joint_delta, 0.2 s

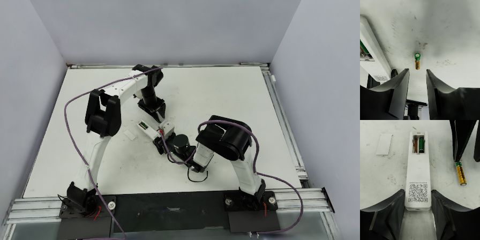R joints 55 119 33 72 9 2, 281 50 18, 68 69 -24, 71 -70 0, 36. L joints -28 140 124 -76 8 -75, 380 45 40, -10 -9 -99, 73 -68 -2, 29. Camera -185 -26 867, 55 -2 -83, -4 -100 1

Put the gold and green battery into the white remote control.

R500500500500500500464 L507498493505522513502
